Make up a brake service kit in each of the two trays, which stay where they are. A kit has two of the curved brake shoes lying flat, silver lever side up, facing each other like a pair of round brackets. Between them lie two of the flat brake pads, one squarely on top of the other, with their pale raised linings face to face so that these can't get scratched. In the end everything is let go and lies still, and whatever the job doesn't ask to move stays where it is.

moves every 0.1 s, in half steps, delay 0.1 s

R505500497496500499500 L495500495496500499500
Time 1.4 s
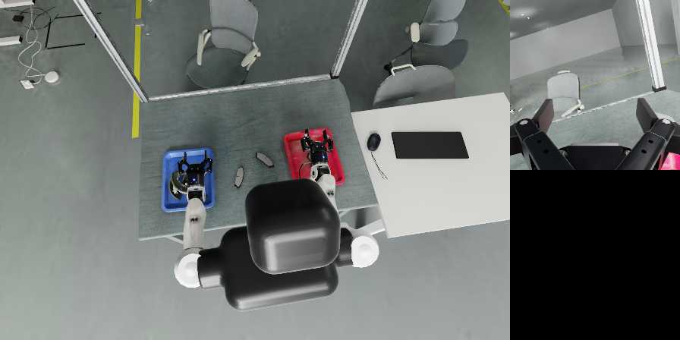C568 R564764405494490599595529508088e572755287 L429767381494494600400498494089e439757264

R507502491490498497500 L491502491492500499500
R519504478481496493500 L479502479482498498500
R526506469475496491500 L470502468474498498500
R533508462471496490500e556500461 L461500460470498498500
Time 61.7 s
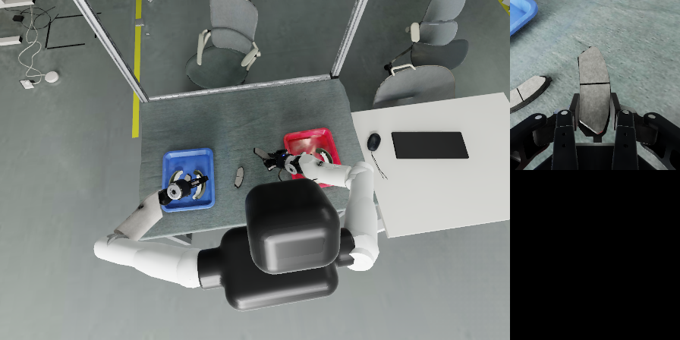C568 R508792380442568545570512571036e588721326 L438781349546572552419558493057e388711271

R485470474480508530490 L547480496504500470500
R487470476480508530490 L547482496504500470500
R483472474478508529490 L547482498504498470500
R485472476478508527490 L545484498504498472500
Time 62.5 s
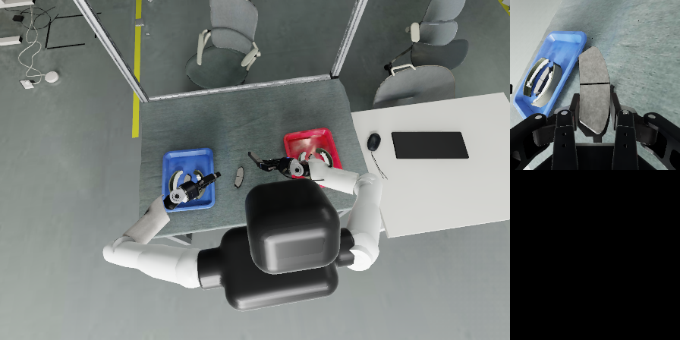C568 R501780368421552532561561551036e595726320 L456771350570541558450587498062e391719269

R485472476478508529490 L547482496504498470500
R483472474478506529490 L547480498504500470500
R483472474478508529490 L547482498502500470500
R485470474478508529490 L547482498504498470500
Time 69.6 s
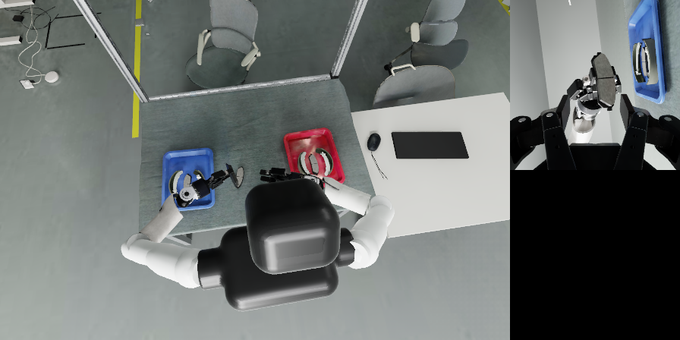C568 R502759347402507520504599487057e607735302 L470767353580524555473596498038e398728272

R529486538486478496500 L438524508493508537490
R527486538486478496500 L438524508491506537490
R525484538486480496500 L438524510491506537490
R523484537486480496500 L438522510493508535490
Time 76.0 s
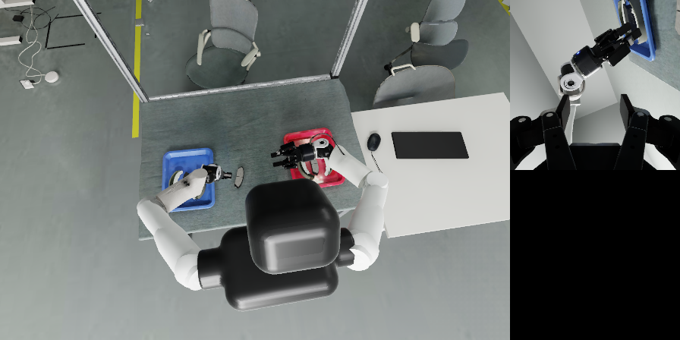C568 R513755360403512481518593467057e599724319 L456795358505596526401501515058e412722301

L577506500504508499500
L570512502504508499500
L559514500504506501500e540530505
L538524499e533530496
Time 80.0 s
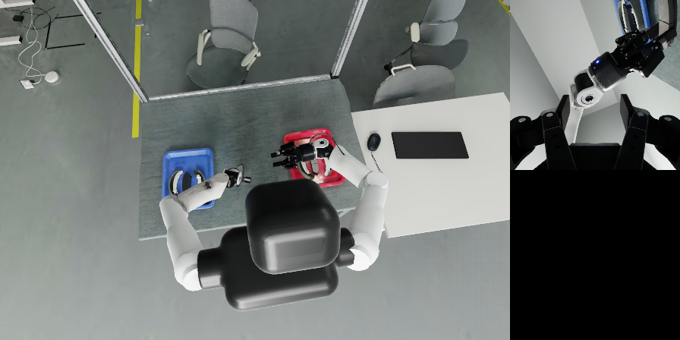C568 R513755360403512481518593467057e599724319 L476801357507595529402501522036e425731303

L497464506
L499482504e497502495
L499492504e501506494
hold
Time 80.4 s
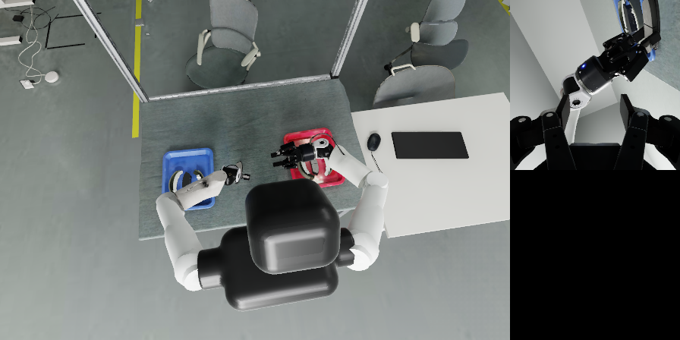C568 R513755360403512481518593467057e599724319 L475795358507595530402500522036e423729304

hold
L504496503
L504496503
L502496502
hold
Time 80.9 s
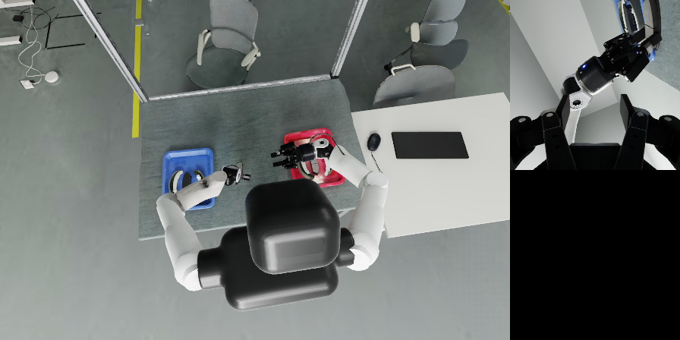C568 R513755360403512481518593467057e599724319 L475796358507595530402500522036e423729304

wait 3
L502498500504504501490
L504496501508508501490
L506492503516514500490
R498500500 L508488503522520499490
L510486501526524500490
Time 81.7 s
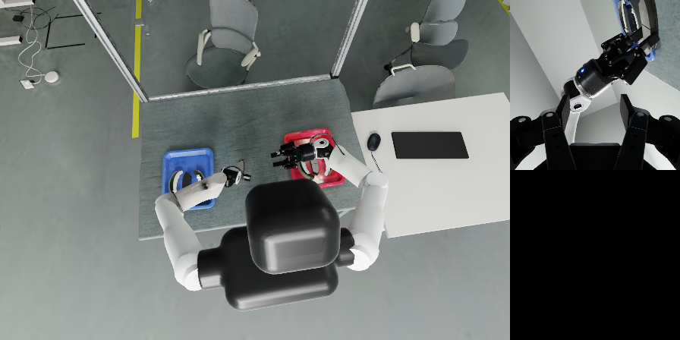C568 R513755360403512481518593467057e599724319 L477793359510592538404499529036e421729303

L510484501528524502490
L510484501528524502490
L512484502528526500490e481506477
L512486502528526500490e481506477
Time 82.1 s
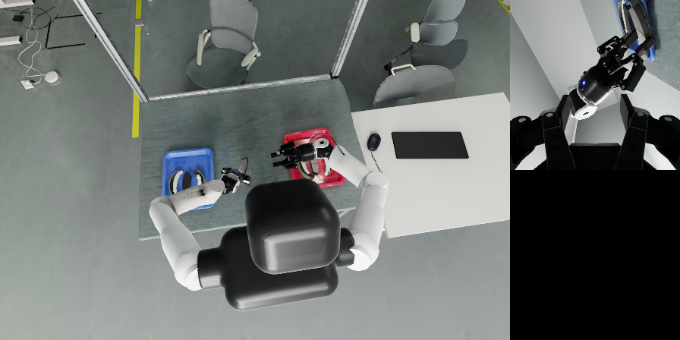C568 R513755360403512481518593467057e599724319 L480789360518583553411491545036e417728300

L512486500526524500490
L512484502526526500490
L512484502528526500490
L510484501528524500490
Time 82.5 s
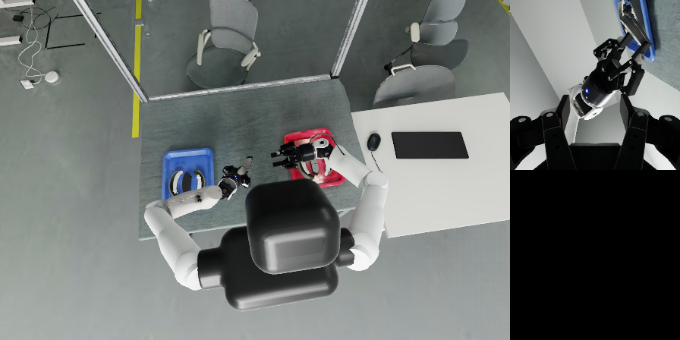C568 R513755360403512481518593467057e599724319 L483785362530570565421480558036e414729297

L512484500528526500490
L512484502528526500490
L510486501528524502490
L508486503528524502490
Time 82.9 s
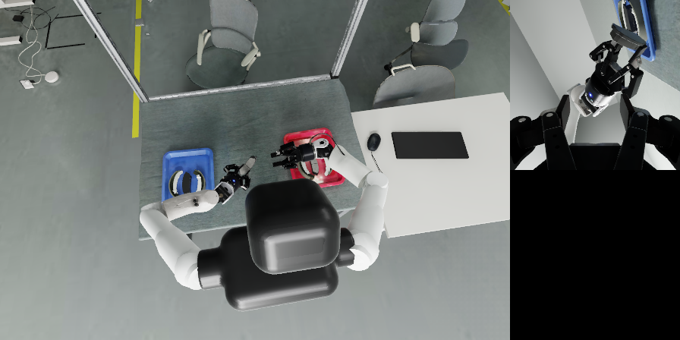C568 R513755360403512481518593467057e599724319 L486781363543555571432468566036e411728295

L510484501528524500490
L510484503528524500490
L512486504528526502490
L512484504528524502490
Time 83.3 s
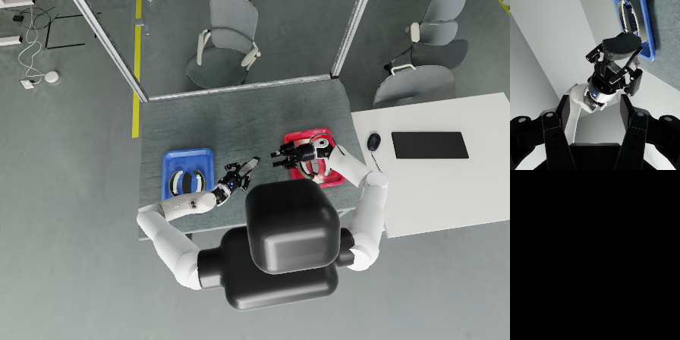C568 R513755360403512481518593467057e599724319 L488777363557540572445453569036e409727294

L512482504528524500490e499502496
L512484504528526500490
L510484503528524500490
L512484502528524500490
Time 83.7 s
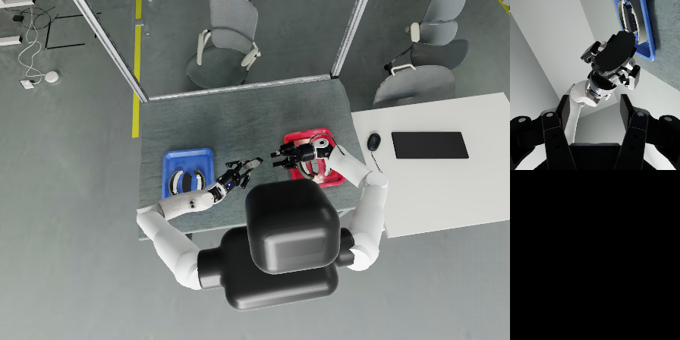C568 R513755360403512481518593467057e599724319 L491773364570525568457439567036e409727294

L516484502528526500490
L516484502528526500490
L516482502528526500490
L514482504528524500490
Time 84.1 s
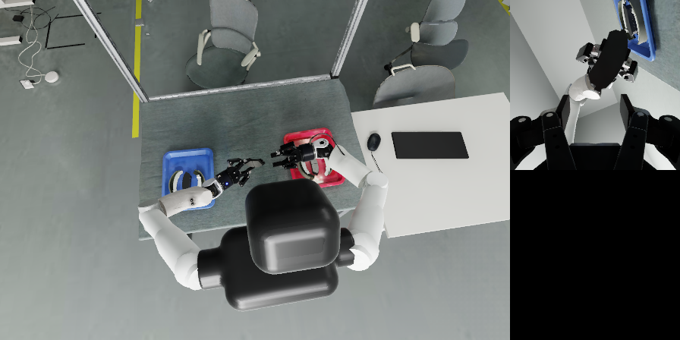C568 R513755360403512481518593467057e599724319 L494769365581511557468426559036e411726297

L516482504530524500490
L516482502530526500490
L516482502528526500490
L516484504526524502490
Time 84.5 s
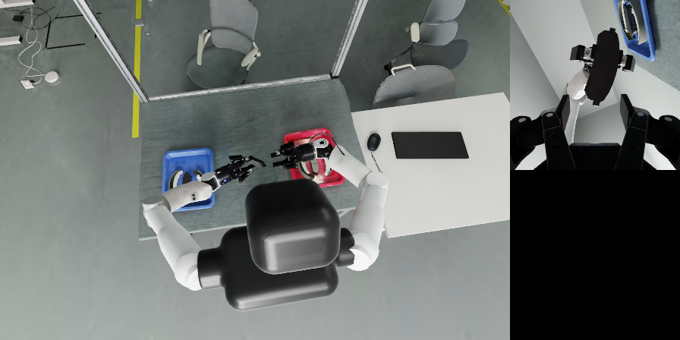C568 R513755360403512481518593467057e599724319 L496765365591500542478415547036e415726300

L516486502524520501490
L512488502518516500490
L510490499516514500490
L510490501518516498490
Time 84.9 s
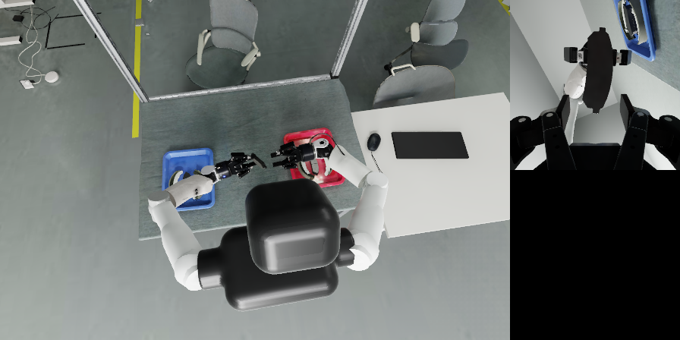C568 R513755360403512481518593467057e599724319 L499762366595495529484408536036e420726304

L510490501516514498490
L510492501512510500490
L508494499510510499490
L504496501506506501490
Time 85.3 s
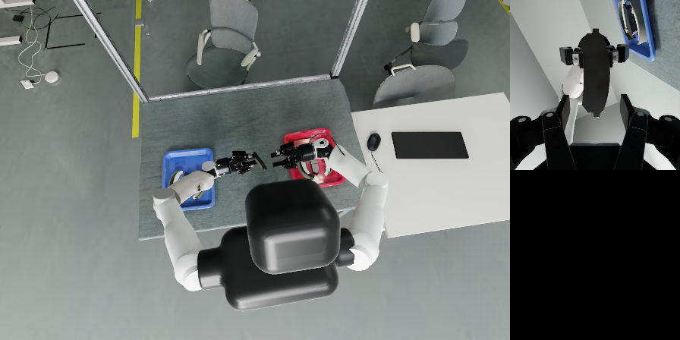C568 R513755360403512481518593467057e599724319 L500761366598492520486405528036e424727306

L504498501
hold
hold
hold
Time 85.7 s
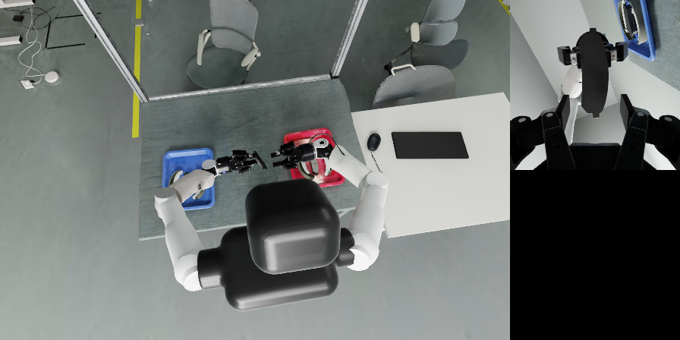C568 R513755360403512481518593467057e599724319 L500760366598491518487404526036e425726307

R494502499
R486502496
R475504493
R471504492
R475504491
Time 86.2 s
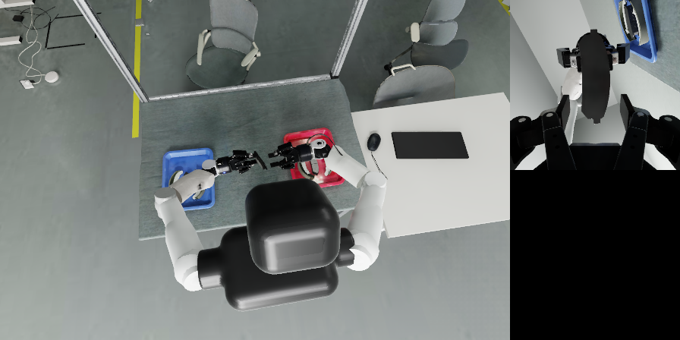C568 R510755360402512481518593467057e598724319 L501760366598492518487404526036e425726307

R481502493
R483504494
R484504496
R484504496
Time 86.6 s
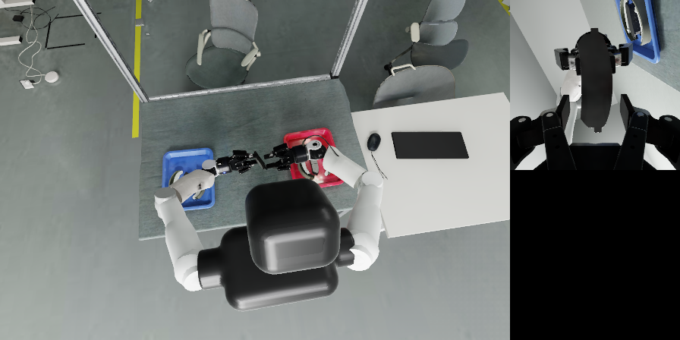C568 R506755359403512481518593467057e596725320 L501760366598492518487404526036e425726307

R486504496
R488504496
R488502496
R492502497498500498460
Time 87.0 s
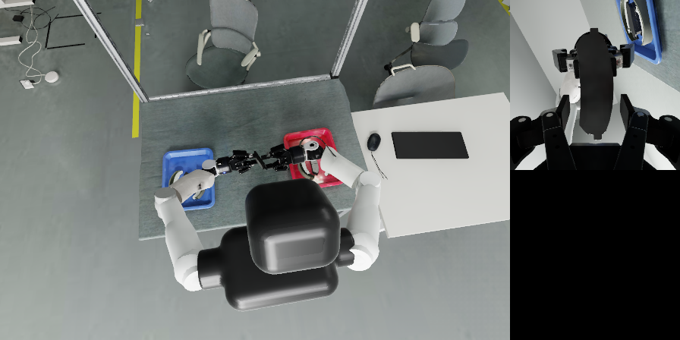C568 R503756358403512481518593467057e595726320 L501760366598492518487404526036e425726307

R498502498498500498460
R502500500500500500460
R502500500500500500463
R502500500500500500463
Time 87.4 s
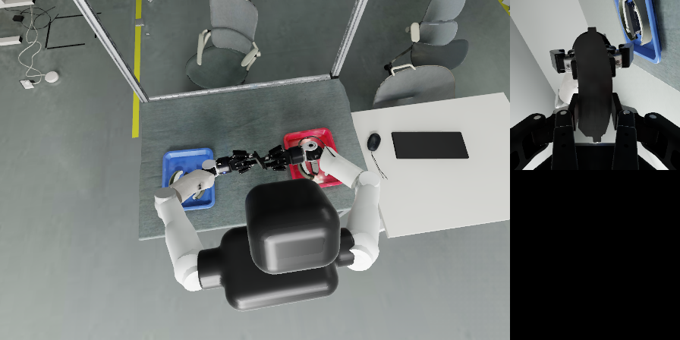C568 R502756358403513481519592466037e594726320 L501760366598492518487404526036e425726307

R502500500500500500463
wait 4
L500500500500500500523
L500500500500500500523
L500500500500500500520
L500500500500500500505
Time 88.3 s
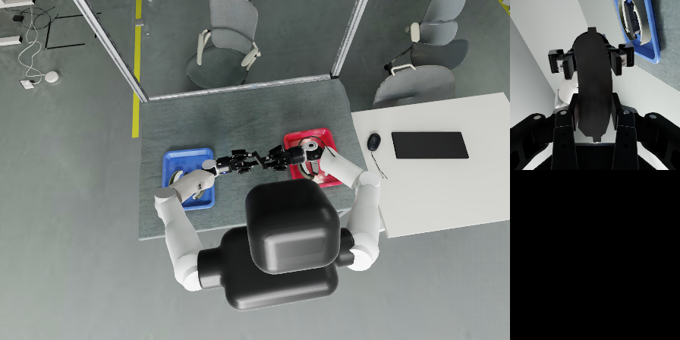C568 R502756358403513481519592466037e594726320 L501760366598492518487404526053e425726307

hold
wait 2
R512498504 L488502498
R525498506 L478502497
R549504513505500493490 L452506493500496502500
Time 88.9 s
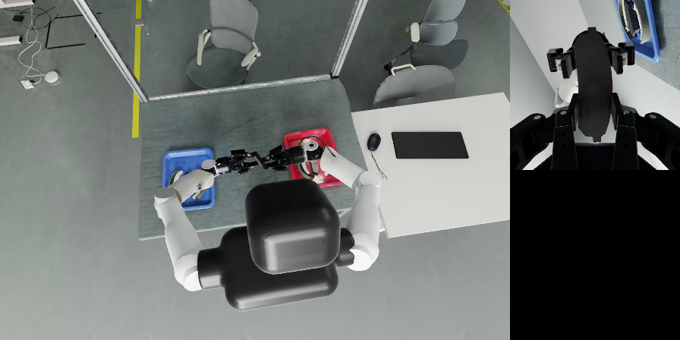C568 R504756358403513480519592466037e595725320 L500760366598491517487404526058e424726307

R562510517510500485490 L435508489499496504500
R543506514508502487490 L451508491
R533510509508502485490 L453506491497496508500
R535520507511500477490 L441506486496494512500
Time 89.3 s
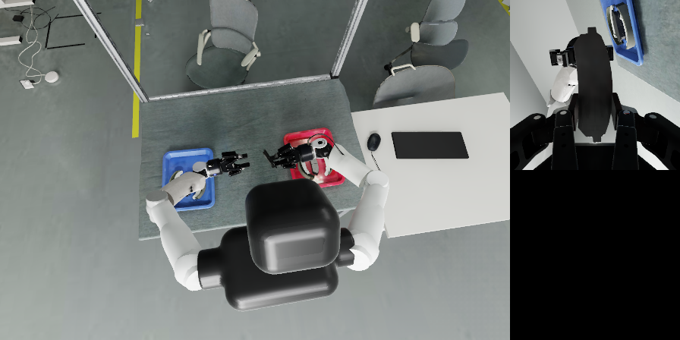C568 R512757360404520482525592470037e600723319 L490761364598493519488404526058e418725304

R539520511511500477490 L433508489496492514500
R537518513513500478490 L433508487496492518500
R539522511515500476490 L429508484495490522500
R537518511513500478490 L431506489497490520500
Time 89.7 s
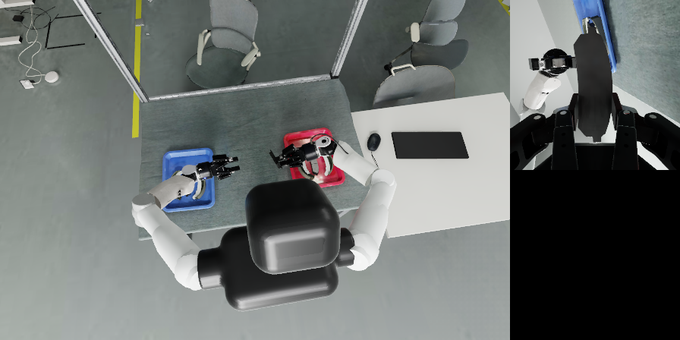C568 R520763361409539484542588479037e604718319 L478763361597505524498404529058e408719299

R537518511513500478490 L431506487498490518500
R541522512513500476490 L429508484495490520500
R537520511513500478490 L433506485495490520500
R537518511513500478490 L435504487495490520500
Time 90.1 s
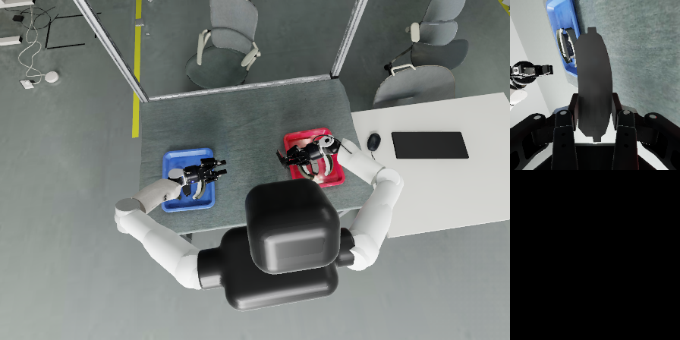C568 R527768363417555488556582487037e608714319 L464764358594518530508405531058e398712293

R541520512514500474490 L429506484495490522500e465474459
R539518511513500478490 L433506487495490520500e469478461
R537518511513500478490e511496493 L433506485496490518500
R541522512514500474490e511496493 L430508482495490520500
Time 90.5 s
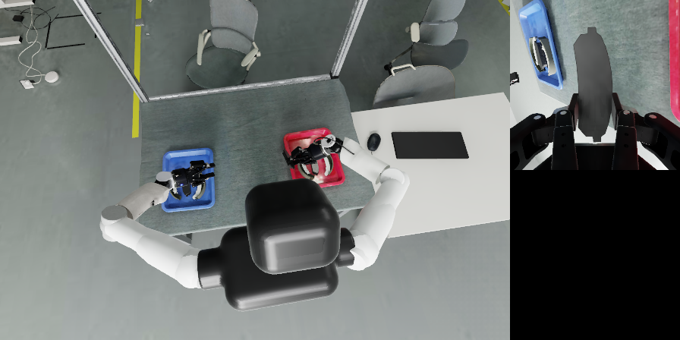C568 R535772365428569493569572494037e610711319 L452765355588532535519408535058e392706286

R533520509513500480490 L433506487496490518500
R535520509513500480490 L435504485496490518500
R541522512513500476490 L431506485495490522500
R537518511513500478490 L433506485497490520500
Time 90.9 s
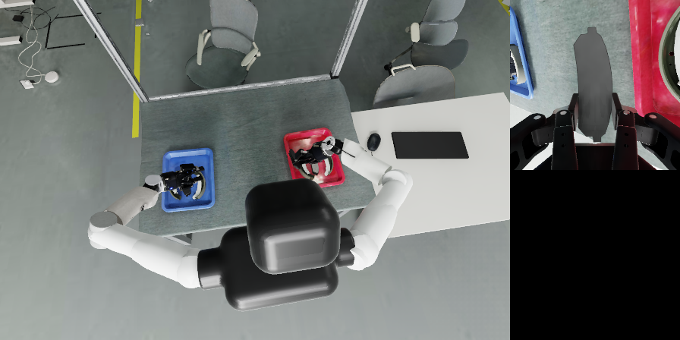C568 R541776366439579499579561500037e612710318 L440767352582543539527412539058e388702281

R537518511513500478490 L435504485498490518500
R541520512514500474490 L430506482495490520500
R537518511513500478490 L433504485495490520500
R535518511513500478490 L435504485495490520500
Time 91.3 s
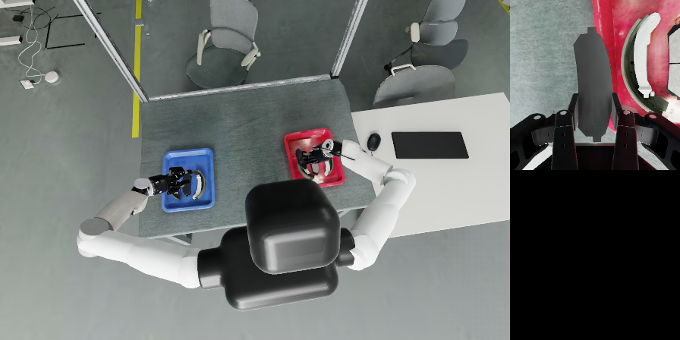C568 R549781368454589507589546505037e613708318 L427768349572555542536418544058e385697275

R541522512514500474490 L431506485495490520500
R535518511513500478490 L435506485496492518500
R535518511513500480490 L433506485495490520500
R539520509513500478490 L431506485497490520500
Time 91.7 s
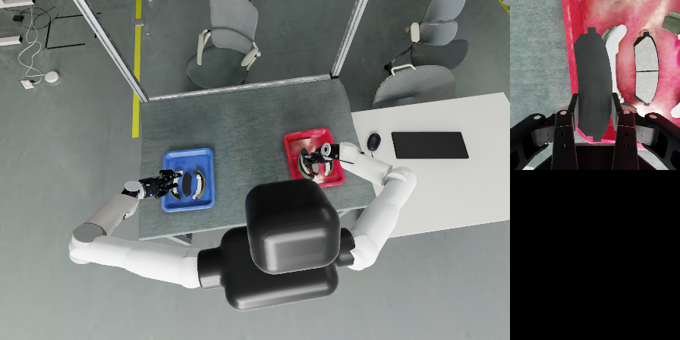C568 R557786371471594516596528509037e613707318 L412769345560566545545426550058e383692270

R537518509513500478490 L435504485498490518500
R519508507508500487490 L461502493496494512500
R515508506506498489490 L469502494497496510500
R519510509508498487490 L467502493499496510500
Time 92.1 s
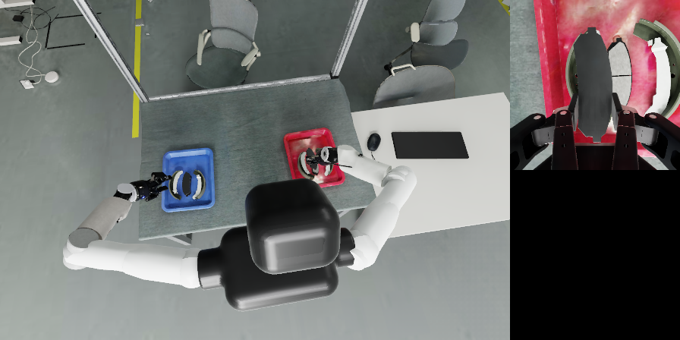C568 R563789372482596522598516511037e613707318 L403770343551573546549431553058e382690267

R519510507508500487490 L463504493499494510500
R515508506507500491490 L469504494499494508500
R510506503505500493490 L476502495499496506500
R510506503503500492490 L478502495497496506500
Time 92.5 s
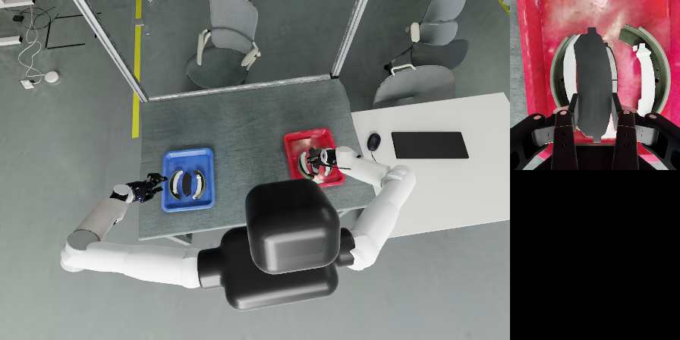C568 R567791373491596527599506512037e613708319 L397770342546576547552435555058e382689265

R508506503505498493490 L480502495497496506500
R509506505505500493490 L480502495499498506500
R510506503505500495490 L480502495499498506500
R506506503503500494490 L484502498
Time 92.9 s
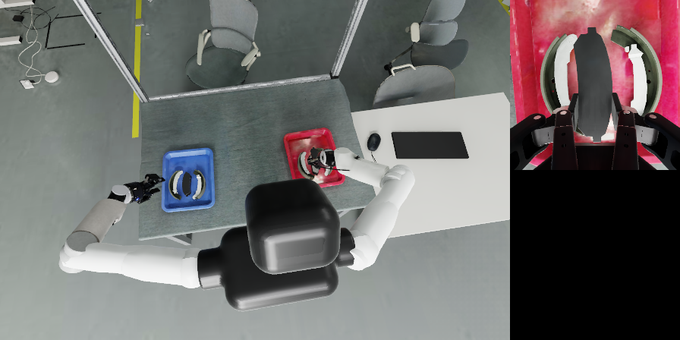C568 R569792374495595530599501512037e612708319 L394771341542578546553437557058e382689265

R504504501 L490502499
L494502499
R501498504 L496502497
R501498504 L496502497
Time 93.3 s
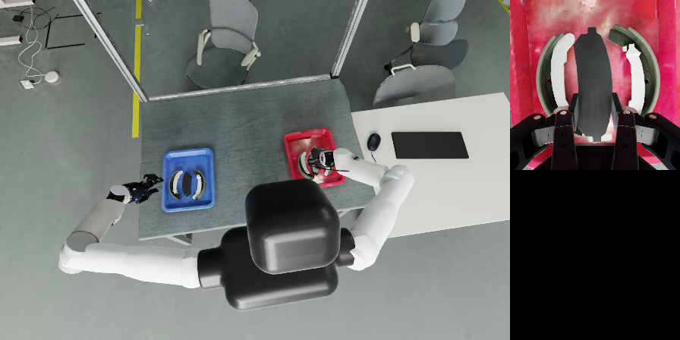C568 R570793374497595530599500512037e612709319 L393771341541578546554438557058e382688264

hold
hold
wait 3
R500510500
R502518500
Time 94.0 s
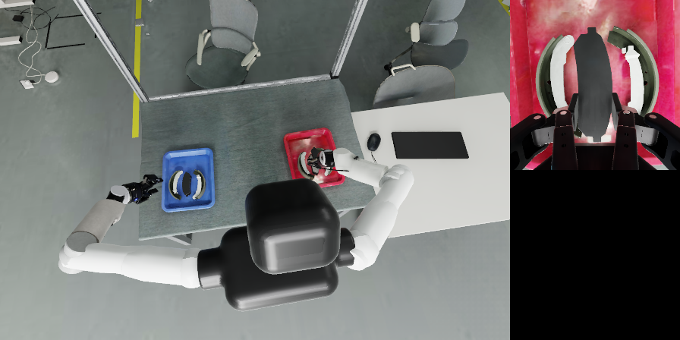C568 R570793374497595531599499512037e612709319 L392771341541579546554438557058e382688264

R501536496
R501550496
R499552494
R499546494
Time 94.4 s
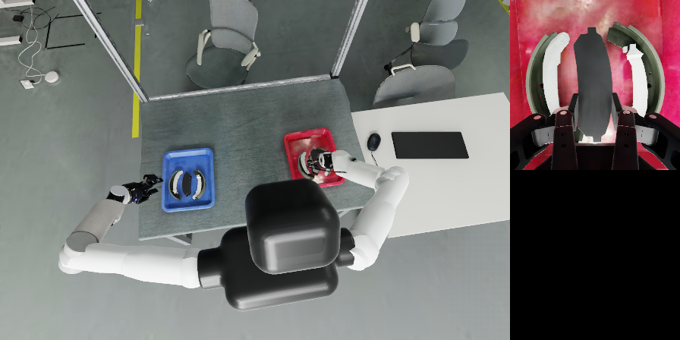C568 R571800375497595531599499512037e610712319 L392771340541579546554438557058e382688264

R499532496
R499522496
R498510498500498502516
R498504498500498502516
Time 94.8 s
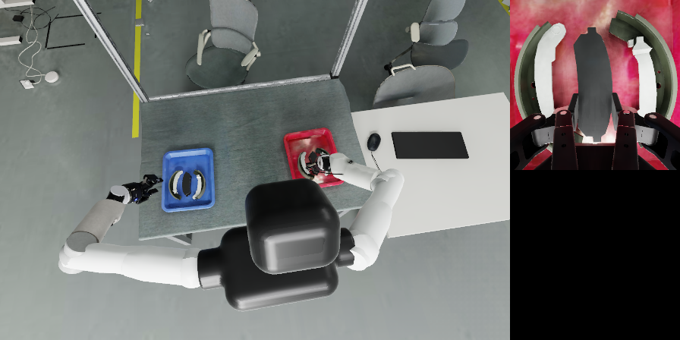C568 R570805374497595531599499512038e607716319 L392771340541579546554438557058e382688264

R500502498500500500514
hold
hold
hold
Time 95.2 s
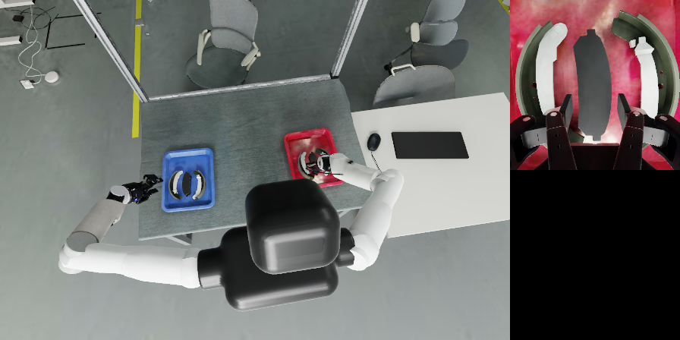C568 R570806374497595531599499512052e608715319 L392771340541579546554438557058e382688264

hold
R500488500
R500474500
R508444501
R514422500
R536412499
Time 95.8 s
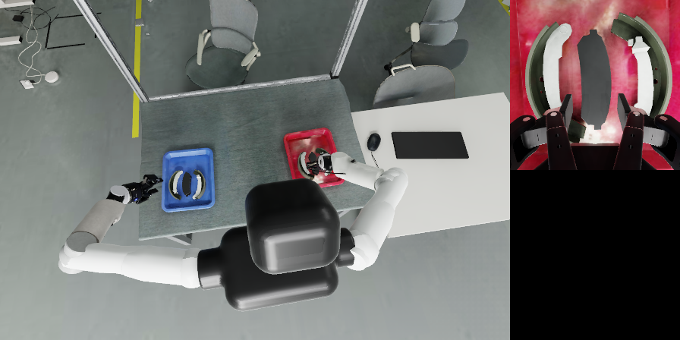C568 R570801373496595530599500513052e610713319 L392771340541579546554438557058e382688264

R553414495
R574418490
R580422489
R581428487e556454445
